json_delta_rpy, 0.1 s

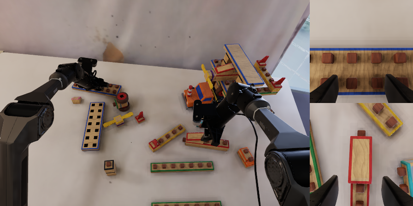R 386 -162 91, -1 26 -97, 100 -2 -2, 49. L 589 311 43, 50 -5 -87, -9 -100 0, 55. Camera 2 -36 733, 60 8 -79, 13 -99 0

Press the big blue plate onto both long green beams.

{"right": {"grip": 0.50}, "left": {"position": {"x": -0.1, "y": 0.2, "z": -0.4}}}
